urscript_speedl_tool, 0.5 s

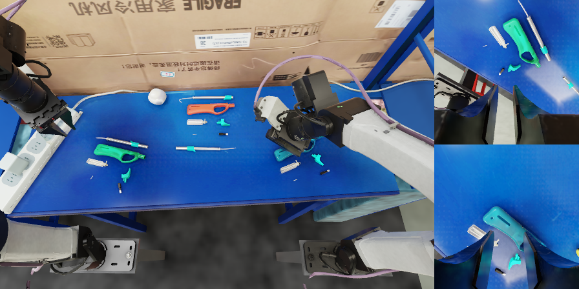R 178 624 287, -34 90 29, 43 -13 89, 37. L -359 513 273, -11 98 14, 72 -1 70, 19. Camera 702, -1 91 41, 100 1 0

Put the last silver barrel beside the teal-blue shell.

speedl(in_tool([0.119, -0.061, 0.047, 0.16, -0.10, -0.25]), a=5) # right
rq_move(144) # right
speedl(in_tool([0.000, 0.000, 0.000, 0.00, 0.00, 0.00]), a=5) # left
rq_move(203) # left
